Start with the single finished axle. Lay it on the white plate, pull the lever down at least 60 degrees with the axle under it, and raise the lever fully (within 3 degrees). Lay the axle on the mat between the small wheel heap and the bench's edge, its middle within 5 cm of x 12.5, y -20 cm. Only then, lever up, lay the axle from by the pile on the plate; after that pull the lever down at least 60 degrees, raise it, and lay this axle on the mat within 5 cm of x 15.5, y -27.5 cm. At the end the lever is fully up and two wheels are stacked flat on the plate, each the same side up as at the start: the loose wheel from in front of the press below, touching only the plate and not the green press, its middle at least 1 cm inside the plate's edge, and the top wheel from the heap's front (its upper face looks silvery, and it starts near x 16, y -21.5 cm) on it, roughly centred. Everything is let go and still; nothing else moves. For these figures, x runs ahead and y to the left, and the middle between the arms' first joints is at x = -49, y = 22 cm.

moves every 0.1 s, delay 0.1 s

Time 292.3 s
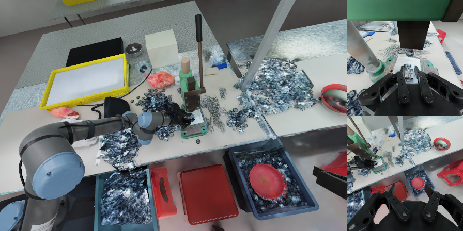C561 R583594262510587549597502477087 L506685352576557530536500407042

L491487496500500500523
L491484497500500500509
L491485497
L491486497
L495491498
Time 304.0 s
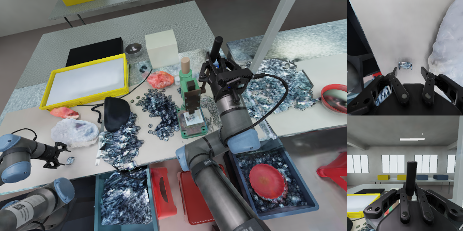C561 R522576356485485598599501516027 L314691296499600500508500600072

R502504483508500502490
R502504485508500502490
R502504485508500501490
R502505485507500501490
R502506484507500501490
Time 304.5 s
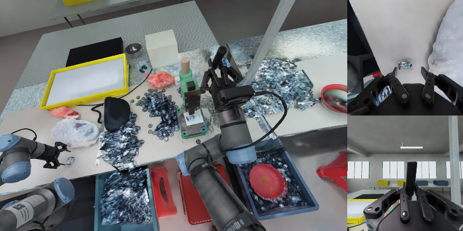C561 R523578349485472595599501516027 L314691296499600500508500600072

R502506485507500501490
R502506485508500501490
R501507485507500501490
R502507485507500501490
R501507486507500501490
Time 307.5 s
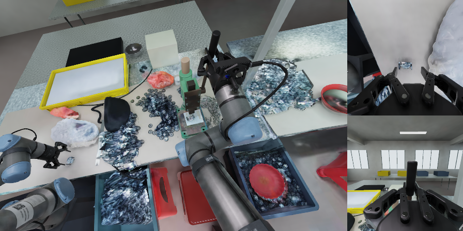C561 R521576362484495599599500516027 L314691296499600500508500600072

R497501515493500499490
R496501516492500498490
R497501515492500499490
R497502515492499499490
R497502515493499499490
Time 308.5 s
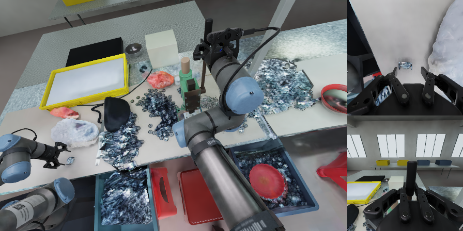C561 R519577376484519597599500516027 L314691296499600500508500600072

R497504515493500499490
R497504515493500498490
R497505514493500498490
R497505515492500499490
R497505514493500499490
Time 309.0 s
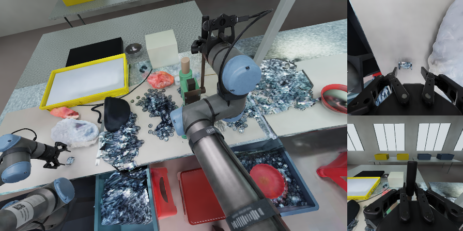C561 R517579383485530594599500516027 L314691296499600500508500600072

R497506514492500499490
R497506514493499499490
R497507515492499499490
R497507514493500499490
R497507514492500499490
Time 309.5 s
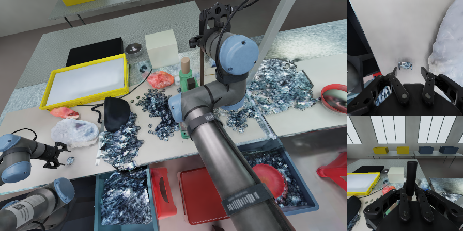C561 R516582389485541590599500517027 L314691296499600500508500600072

R497508514492500499490
R497508514492500499490
R497507513493500499490
R498507511494500499490
R498507510494500499490
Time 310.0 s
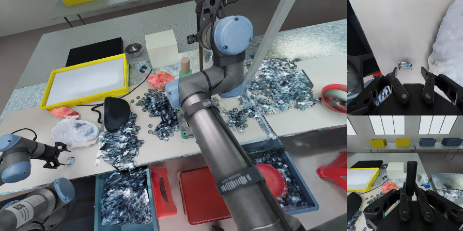C561 R515585396486552584599500516027 L314691296499600500508500600072

R498506508495500499490
R498505508496500499490
R499503504
R499501502
R500500500500500500539
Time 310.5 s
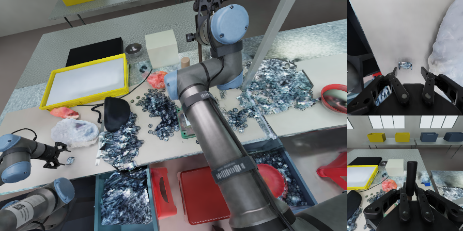C561 R514587399487557581599500516027 L314691296499600500508500600072

R500500500500500500539
R501496495500500500539
R501492491500500500532
R502489487500500500520
R502488487500500500508
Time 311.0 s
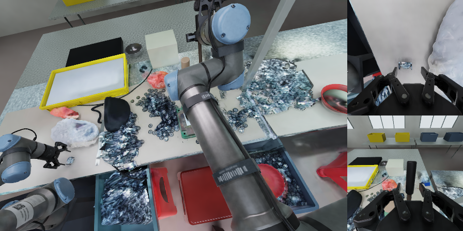C561 R515586397487557581599500516062 L314691296499600500508500600072

R502488486
R502488487
R501492491
R500496496
hold
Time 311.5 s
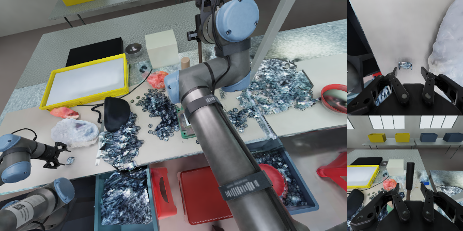C561 R516582392487557581599500516066 L314691296499600500508500600072

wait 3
R501501498
R504506494500499500500
R507514489500498500500
R512522482500497500500
R516528474500497500500
R520534466499496500500
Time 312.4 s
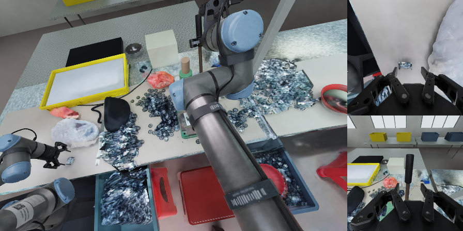C561 R518587388485558580598500519066 L314691296499600500508500600072

R522539459499495500500
R524544452499495500500
R525547445500495500500
R525549439500495500500
R525549434500494500500
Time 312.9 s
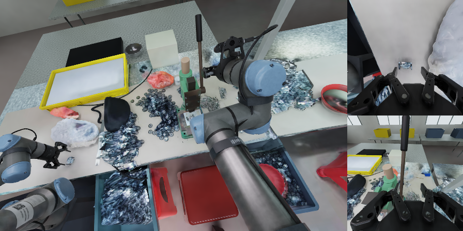C561 R528606367479559578597500526066 L314691296499600500508500600072

R524548431500494500500
R523545429500494500500
R521543430501495500500
R519538434501496500500
R516533440501496500500
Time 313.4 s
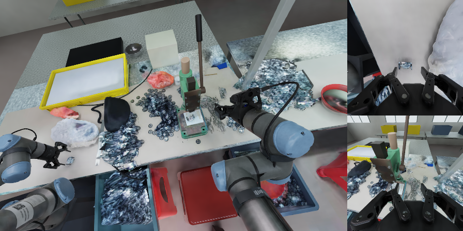C561 R538627335472558576594500534066 L314691296499600500508500600072

R512526450500497500500
R509520461
R506512476500499500500
R503505489
R501501498
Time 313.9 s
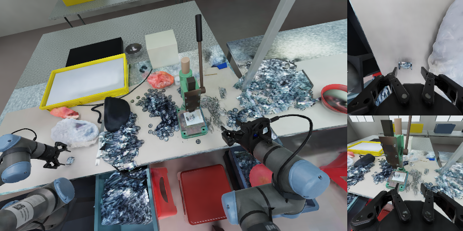C561 R542637317469558575593500538066 L314691296499600500508500600072

hold
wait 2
R497503505
R487512519
R472525537
R458540551
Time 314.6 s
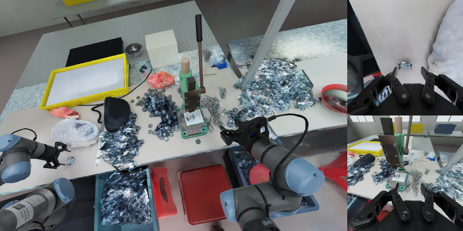C561 R540640320469558575592500538066 L314691296499600500508500600072

R447553557
R440564556
R437570549
R442569538
R453559526
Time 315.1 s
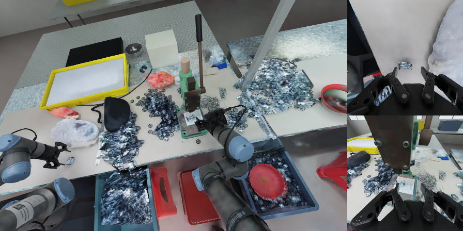C561 R515665344469558575592500538066 L314691296499600500508500600072

R470539514
R486518505
R496505501
hold
hold
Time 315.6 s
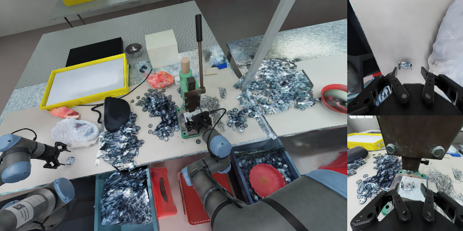C561 R505678349469558575592500538066 L314691296499600500508500600072

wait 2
R498505503
R495509507
R493512510
R493512510
R494512509
R495511508
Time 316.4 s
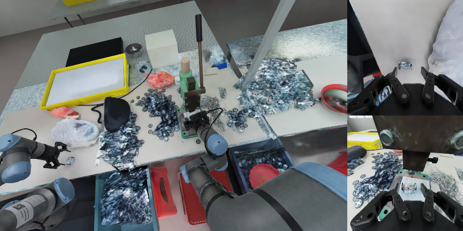C561 R503682353469558575592500538066 L314691296499600500508500600072

R496508506
R497506504
R498503502500499500460
R499502501500499500460
R500501500500499500460
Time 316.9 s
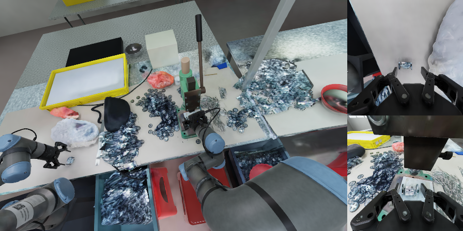C561 R501685355468558575592500539058 L314691296499600500508500600072

R501501500500500500460
R502496497500500500460
R502491493500500500460
R503486490500500500460
R502485491
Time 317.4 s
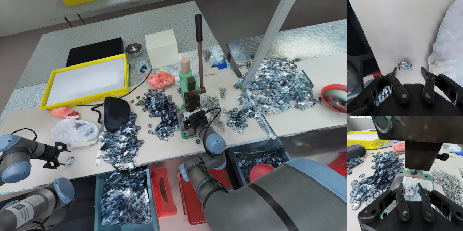C561 R502684353468558575592500539046 L314691296499600500508500600072

R502485491
R501485491
R501485490
R501486491
R501491495
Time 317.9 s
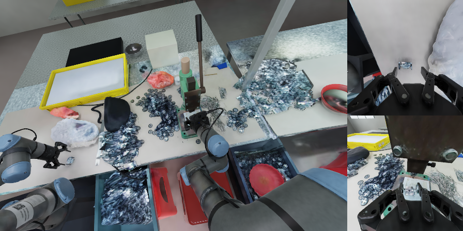C561 R502677349468558575592500539046 L314691296499600500508500600072

R501495498
hold
hold
R520504497500502500490
R569515486500506500490
R626526466500512500490
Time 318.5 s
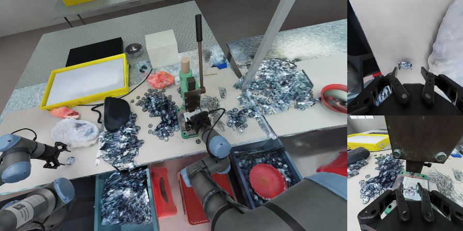C561 R507677348469558575593500538046 L314691296499600500508500600072

R599521471500509500490
R602520458500510500490
R595516451500510500490
R599517445500511500490
R544507472500505500490
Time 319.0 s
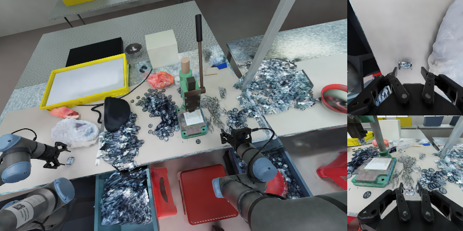C561 R556686329482558580598501521046 L314691296499600500508500600072

R510502492
hold
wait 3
R500505501 L500503497500498500494
R500510502 L501507493500496500494
R499514503 L501510492500495500494
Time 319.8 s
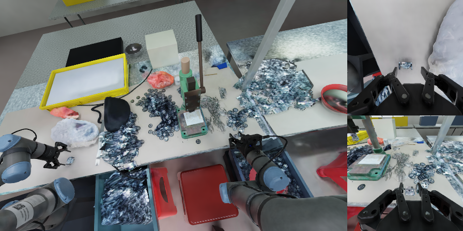C561 R563688324484558580598501519046 L314691296499600500507500600069

R499515503 L501511493500496500500
R499515503 L501512496
R499515503 L501513497
R499513503 L501513498
R499512502 L500513499
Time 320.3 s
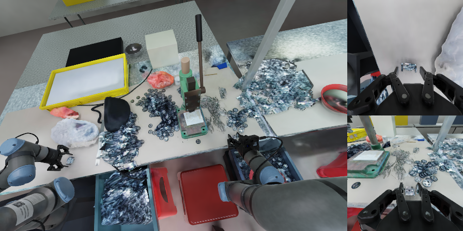C561 R562694326484558580598500519046 L315696293499600500503500600066

R500507501 L500509499
R500505501 L500505500
R500503501 L500502500
R500503501500500500516 L500502500500500500460
R500502500500500500516 L501502500500500500460
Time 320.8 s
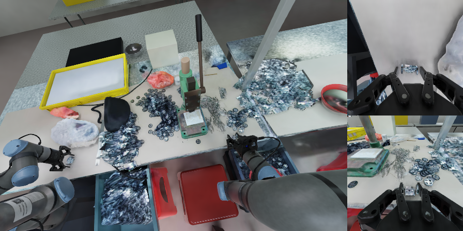C561 R562697326484558580598500519046 L315699293499600500503500600065

R500501500500500500516 L501501499500500500460
R500501500500500500513 L500501500500500500460
R500495498 L500495499500500499460
R501490496 L500489499500500499460
R501485494 L500483500500500500460
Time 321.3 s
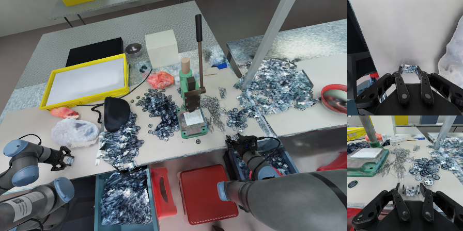C561 R562697326484558580598500519062 L315699293500600500503500600046

R501484495 L500483500
R502484495 L500483500
R502484495 L500484500
R502490496 L499490501
R501495498 L499496501
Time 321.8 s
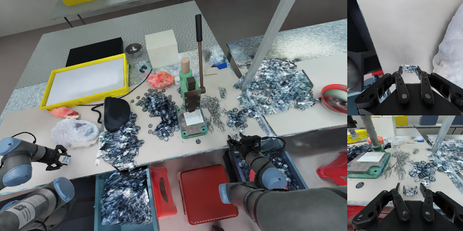C561 R563690323484558580598500519062 L315692293500600500503500600046

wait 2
L501499501
L505497504499502501490
L512495508499504501490
L520493512498506502490
L528492515498507503490
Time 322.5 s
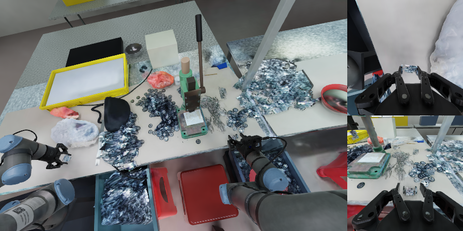C561 R563689323484558580598500519062 L317690295499600499506501600046

L536491518498508504490
L544491519498509505490
L551491520499510506490
L558492518500511506490
L565493514501512506490
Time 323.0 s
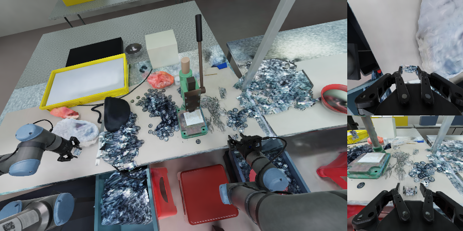C561 R563689323484558580598500519062 L336686303491600497520504598046

L570495509502512506490
L573496503503511506490
L572498497504510505490
L569499492504509505490
L562501489503509504490
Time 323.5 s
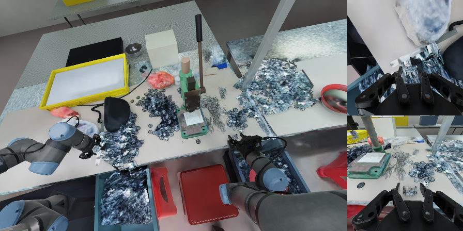C561 R563689323484558580598500519062 L368684305482598504536503593046

L552501488503507503490
L539501488502506502490
L524501492502503501490
L511501496
L503500499
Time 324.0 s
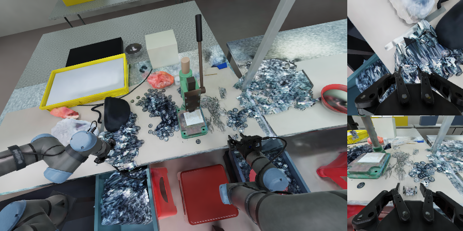C561 R563689323484558580598500519062 L387684300479597509545501590046

hold
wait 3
L504499506501502500490
L517495520503508501490
L537490542507516501490
L559486560511524502490
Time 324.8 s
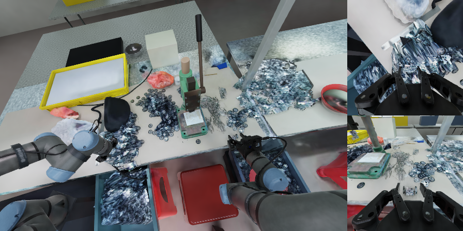C561 R563689323484558580598500519062 L391683304480597513550499587046

L578484573514529503490
L597484577517534505490
L612485576519536507490
L624489568520537508490
L630493555521536509490
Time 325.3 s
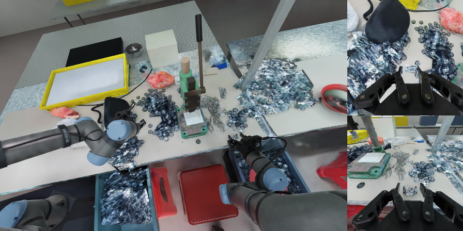C561 R563689323484558580598500519062 L432676337488588545585486551046

L630499539522534510490
L623503523522531511490
L611507509520526510490
L595509497518522509490
L576511490515517508490
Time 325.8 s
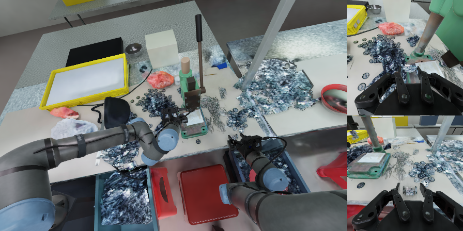C561 R563689323484558580598500519062 L487676350505568574600492500046

L555510488512512506490
L533507491507507504490
L514504496503503501490
L503502499
hold
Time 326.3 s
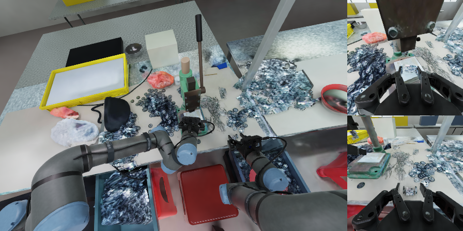C561 R563689323484558580598500519062 L506678346513557581599500485046

L500502500
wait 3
L498505504
L496509508
L495512512
L496510509
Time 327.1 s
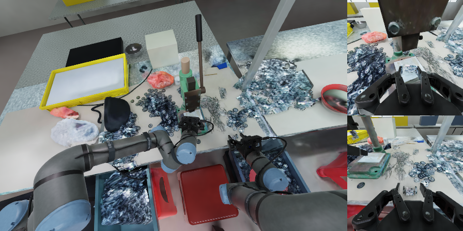C561 R563689323484558580598500519062 L506681348513557581599499485046

L497509508
L498508508
L499510508
L500509506
L500506504
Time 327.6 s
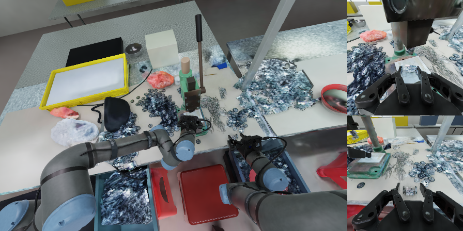C561 R563689323484558580598500519062 L504685351513558581599500485046

L500504503
L500503502500500501526
L500503501500500501526
L500498497500500501526
L501491493500500500520
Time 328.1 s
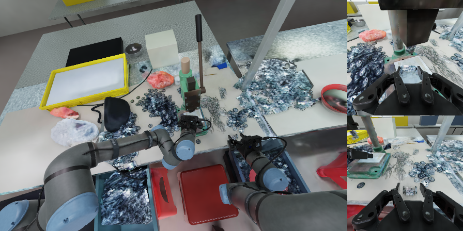C561 R563689323484558580598500519062 L505686352512557581599500485058

L502486490500500500507
L502483490
L502483491
L502483491
L501489494
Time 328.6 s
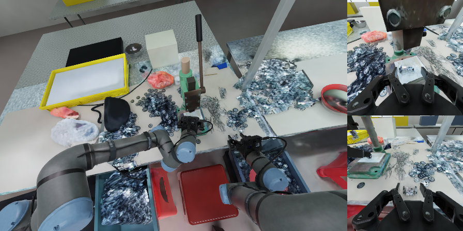C561 R563689323484558580598500519062 L505682349512558581599500485072

L500494497
L500497500
L500496501
L500496501
L500497500
hold
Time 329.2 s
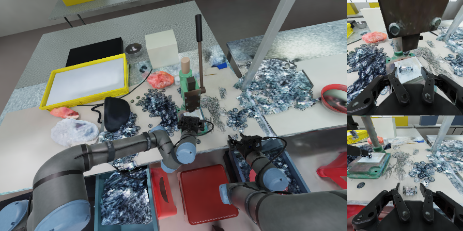C561 R563689323484558580598500519062 L505680347512558581599500485072

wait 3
L498499498
L491497491498501500500
L480493481496501500500
L469490470494501500500
L458488462493500501500
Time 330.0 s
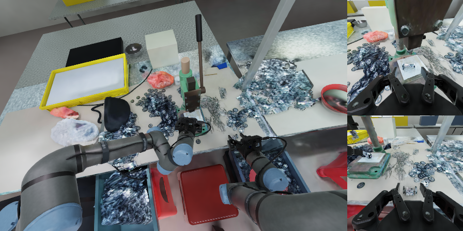C561 R563689323484558580598500519062 L501678343513560579599500484072

L450489454492500501500
L443491450492500501500
L440494448492500501500
L441497450492500501500
L447499455492500501500
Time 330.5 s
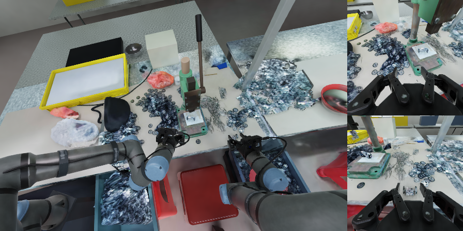C561 R563689323484558580598500519062 L476674323511569571599500484072

L457501465494500501500
L472502477496500501500
L487502490
L497501497
hold
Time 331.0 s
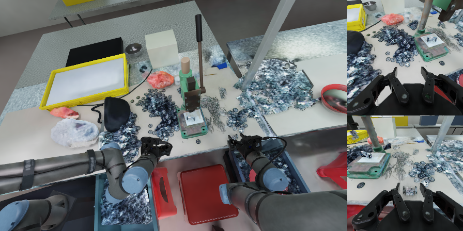C561 R563689323484558580598500519062 L462674311510574566599500484072

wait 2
R498499504
R495493513
R490484528
R484472542
R479461552
R474448557
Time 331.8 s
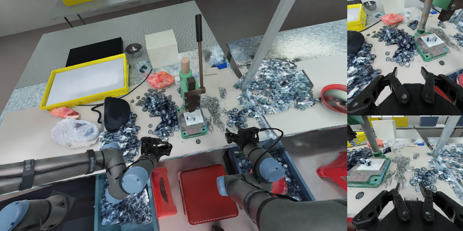C561 R559683334484558580598500519062 L462674311510574566599500484072

R470435559
R467423557
R465414551
R465407543
R466404533500501500500
